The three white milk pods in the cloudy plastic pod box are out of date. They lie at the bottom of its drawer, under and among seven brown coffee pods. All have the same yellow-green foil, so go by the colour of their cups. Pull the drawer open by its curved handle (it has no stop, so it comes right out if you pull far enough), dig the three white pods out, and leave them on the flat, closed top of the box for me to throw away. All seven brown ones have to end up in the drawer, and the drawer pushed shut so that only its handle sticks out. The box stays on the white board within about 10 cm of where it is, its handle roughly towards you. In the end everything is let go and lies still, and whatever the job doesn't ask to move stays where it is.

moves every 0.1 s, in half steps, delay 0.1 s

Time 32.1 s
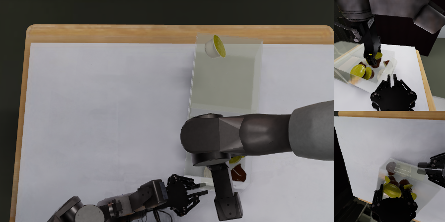C573 R532787312527596511404528490051e577672295 L519791294593526525526500404009e410730225

R479514491486482531490
R477512491488482531490
R473506490488484533490
R469502488490484535490e549514475
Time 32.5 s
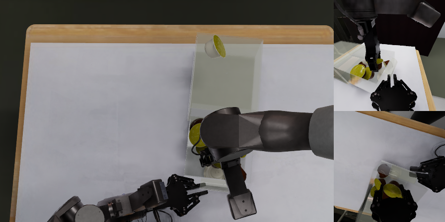C573 R526790310504600504403505474051e584672292 L519791294593526525526500404009e410730225

R473506492490484533490e543522477
R475516490488482531490
R482524497490482527490
R490528501491484523490
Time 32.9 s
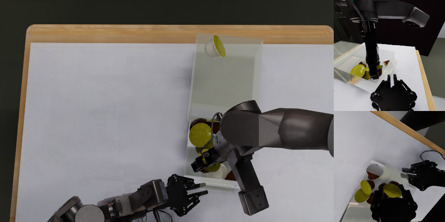C573 R520791308480598495410480462051e590675289 L519791294593526525526500404009e410730225

R494526502491486517490
R500514502495494508490
R496512500496494506490
R496514500497492508490
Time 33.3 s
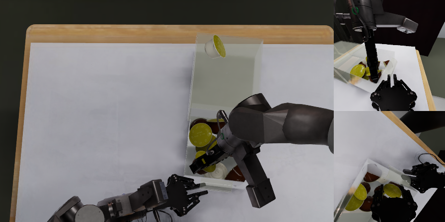C573 R518795308470595488416468455051e590678289 L519791294593526525526500404009e410730225

R498518502497492508490
R502520504497492508490
R500518502497492508490
R498514500496494506490
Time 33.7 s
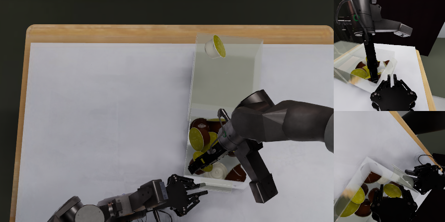C573 R516797308464592484422461451051e588681289 L519791294593527525526500404009e410730225

R500508500
R502504500
hold
hold
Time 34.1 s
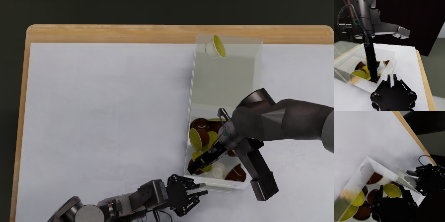C573 R516798308463591482423459450051e587682289 L519791294593526525526500404009e410730225

R502502498500500500514
R500502498500500500507
R500500500500500500505
R502500500
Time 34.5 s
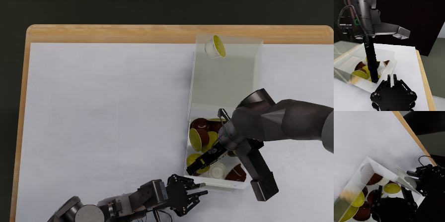C573 R516799308463591482423459450058e587682289 L519791294593526525526500404009e410730225

hold
hold
R506490504499500490500
R510480507499498480500
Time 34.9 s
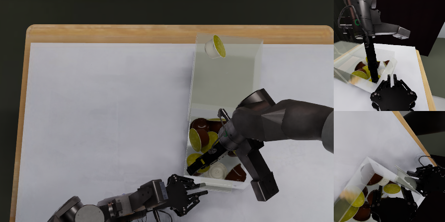C573 R517799308465592482423460450058e586681289 L519791294593526525526500404009e410730225

R511464511500496470500
R513456515500496464500
R523462509496494462500
R534474500493494460500
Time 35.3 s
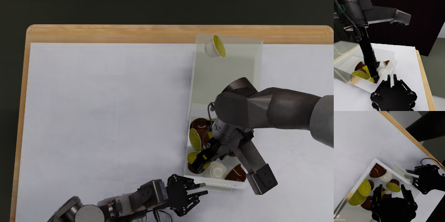C573 R521793309487597479416478450058e581676293 L519791294593526525526500404009e410730225

R532490496494496470500
R522498497495496482500
R514500499498498492500
hold
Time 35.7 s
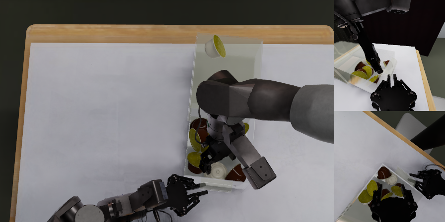C573 R527791308505597474415490448058e574674296 L519791294593526525526500404009e410730225

hold
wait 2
R496512498506512498500
R494524494512522495500
R497528488510518495500
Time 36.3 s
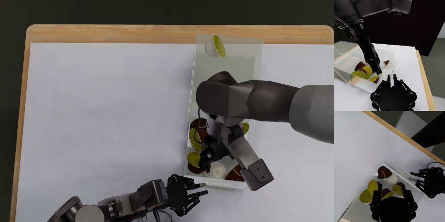C573 R526792309505597478412494453058e574674296 L519791294593526525526500404009e410730225

R499530484506514496500
R501528488502508498500e511536489
R501526492e513538489
R499522492
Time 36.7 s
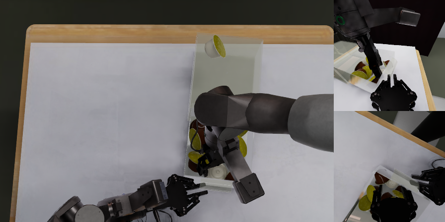C573 R526797307506598482408498460058e575677295 L519791294593526525526500404009e410730225

R500512496
R500510498
R498512498
R498516494
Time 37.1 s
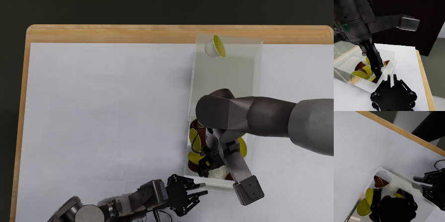C573 R526800306505598481408497460058e575681294 L519791294593526525526500404009e410730225

R498516496e502520494
R498512496e504518494
R500506496500502500460
R502502500500500500460
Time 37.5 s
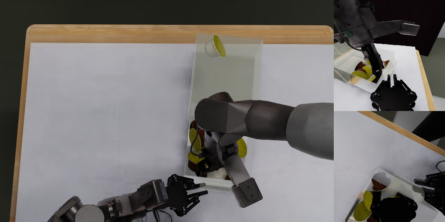C573 R526803305505598481408497460052e575683293 L519791294593526525526500404009e410730225

R500500500500500500460
R498500500500500500462
R498500500500500500462
R500500500500500500462
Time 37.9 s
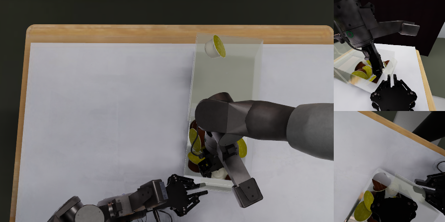C573 R526803305505598481408498460039e575683293 L519791294593526525526500404009e410730225

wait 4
R500484506
R503466512
R503450516
R505442516
R505426518
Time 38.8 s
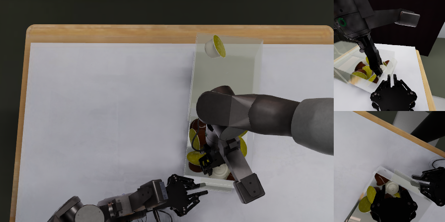C573 R527796307506598481408497460039e577679294 L519791294593526525526500404009e410730225

R505410520
R505400524
R506396526
R503436520
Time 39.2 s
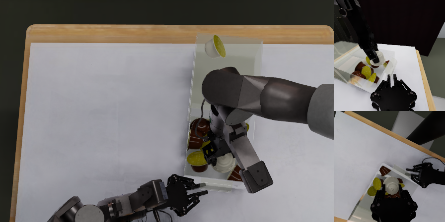C573 R528779309506598480408497461039e581668294 L519791294593526525526500404009e410730225

R501476512
hold
hold
hold
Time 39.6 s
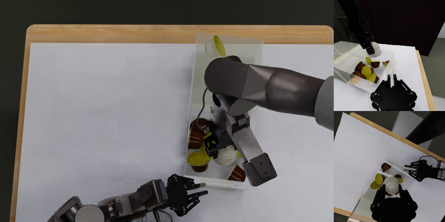C573 R528773311505598481408497460039e582664294 L519791294593526525526500404009e410730225

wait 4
R505498522500518500490
R511498543500534500490
R523496573502550500490
R525494585502562500490
R528494594502566498490
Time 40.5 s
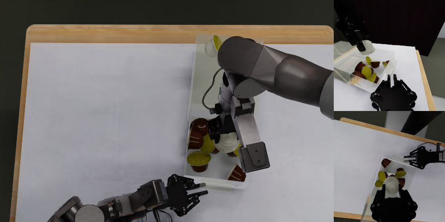C573 R530772320499598480401497487039e582663294 L519791294593526525526500404009e410730225

R528494594500566498490
R526496591500564500490
R524496591502564500490
R522496591502566498490
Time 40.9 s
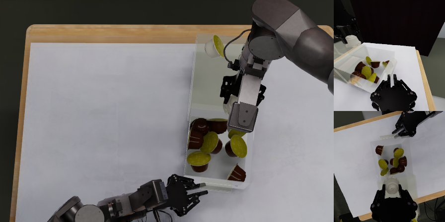C573 R535771339490598482406497535039e581665294 L519791294593526525526500404009e410730225

R522494589500566500490
R519502581500560500490
R519510575500556500490
R507528542500532500490
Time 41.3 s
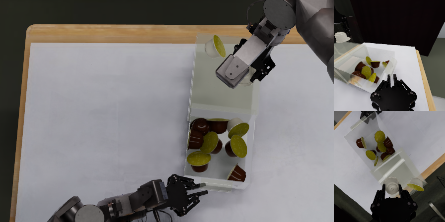C573 R540770357484598488431498573039e576671295 L519791294593526525526500404009e410730225

R501540516500510500490
R496534502
R496520500
R496508500
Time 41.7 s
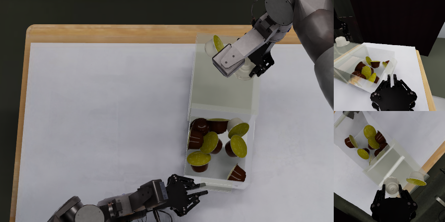C573 R541775360483598489438498579039e570677296 L519791294593526525526500404009e410730225

R496502500
hold
hold
hold
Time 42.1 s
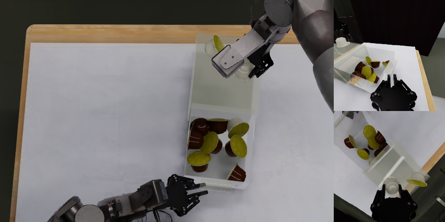C573 R541776360483598489438498579039e569678296 L519791294593526525526500404009e410730225

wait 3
R500500502500500500518
R500500502500500500518
R498502500500500500516
hold
hold
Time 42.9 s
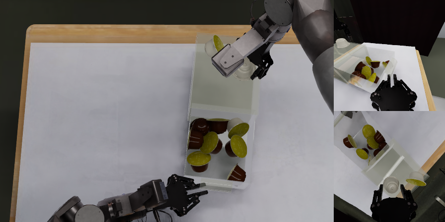C573 R541776361483598490438497579055e569678296 L519791294593526525526500404009e410730225

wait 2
R506474502
R510450505
R507448488504518496500
R498462466507538492500
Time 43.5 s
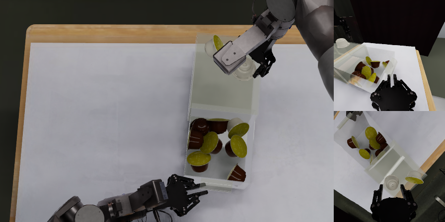C573 R541771360484598490441498580056e573674295 L519791294593526525526500404009e410730225

R490484438505546490500
R485498429507552488500
R481506421505554488506
R481506421505554488506
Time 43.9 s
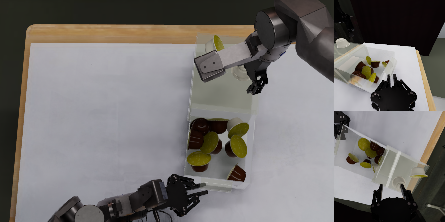C573 R540769349491600501474497596057e588665291 L519791294593526525526500404009e410730225

R481506425507554488511
R479508423507554490508
R477512419505556490505
R477514419503556490500
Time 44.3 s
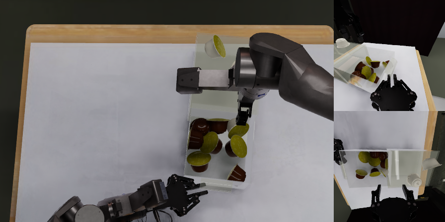C573 R537770335503600509515491598068e593667288 L519791294593526525526500404009e410730225

R477520421503554490500
R487520429505560484500
R498540438505550484500e463512518
R508562439503542484500e461520516
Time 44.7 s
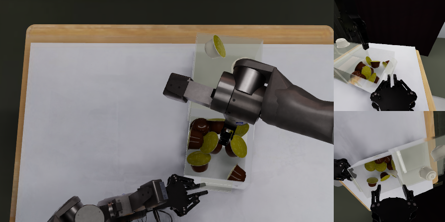C573 R532773326508599510544488589068e591673289 L519791294593526525526500404009e410730225

R519584455499526486500e463528514
R523592477497510490500
R518566497
R508542498
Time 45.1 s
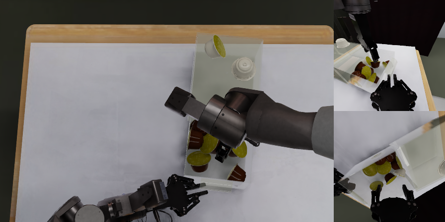C573 R534787319516598508555484582068e585677291 L519791294593526525526500404009e410730225

R504520500e485490509
R502508498e487484509
R504496504
R502498504
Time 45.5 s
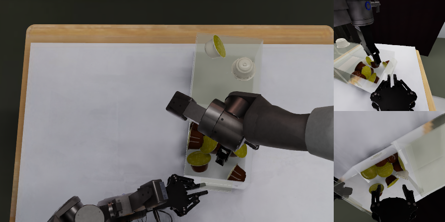C573 R535791319516598508555484582068e583678292 L519791294593526525526500404009e410730225

hold
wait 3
R504518502500504498493
R506534504502506498493
R506532500502504498495
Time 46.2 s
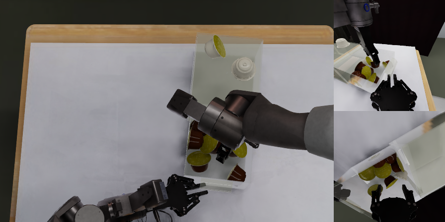C573 R535793320517598508557484581064e582678292 L519791294593526525526500404009e410730225

R506528500e482502507
R504526502e480498507
R506522504
R504512502
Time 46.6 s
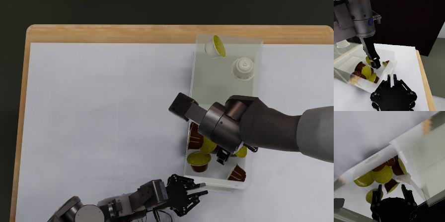C573 R536799320517598509558483580062e579680293 L519791294593526525526500404009e410730225

R502510500
R502512500
R502516500
R504518498
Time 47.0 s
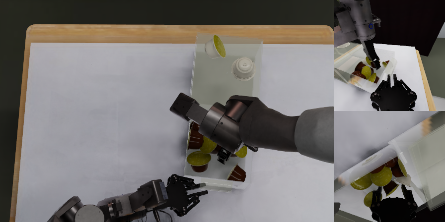C573 R537801321518598509558483580062e579681293 L519791294593526525526500404009e410730225

R502516500
R500510500500500500460
R500504500500500500460
R500502500500500500460
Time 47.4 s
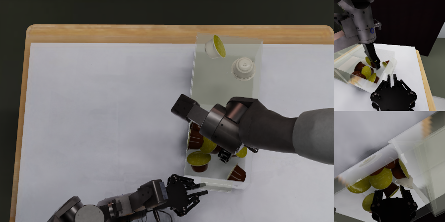C573 R538803321518598509558483580051e578682293 L519791294593526525526500404009e410730225

R500502500500500500460
R500500500500500500460
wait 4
R498488496
R498474494
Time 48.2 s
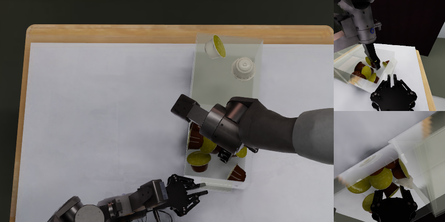C573 R537803320518598509558483580051e578682293 L519791294593526525526500404009e410730225

R496464492
R494458492
R491456487
R491454485
